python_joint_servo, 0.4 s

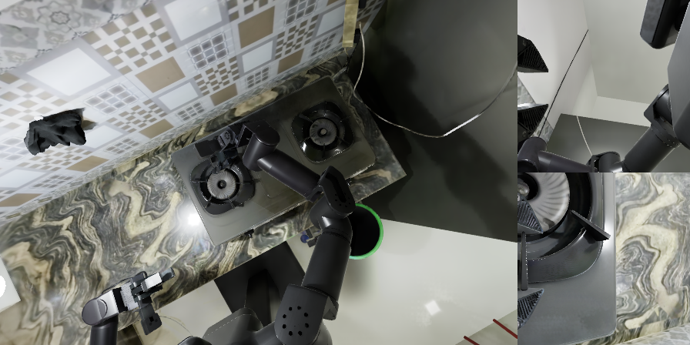R joints -46 -48 49 -86 -10 22 71, 497 -183 199, 3 58 -82, 100 -5 0, 56. L joints 3 43 -20 -102 -60 -70 48, 235 59 413, 8 -79 61, -16 -62 -77, 33. Camera 290 -283 1146, 9 -5 -100, -50 -87 -1
right.servo_j([-0.807, -0.832, 0.848, -1.498, -0.176, 0.382, 1.240])
right.gripper.move(0.056)
left.servo_j([0.056, 0.743, -0.356, -1.784, -1.052, -1.216, 0.843])
left.gripper.move(0.033)

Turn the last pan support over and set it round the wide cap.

right.servo_j([-0.803, -0.829, 0.851, -1.493, -0.175, 0.374, 1.238])
right.gripper.move(0.015)
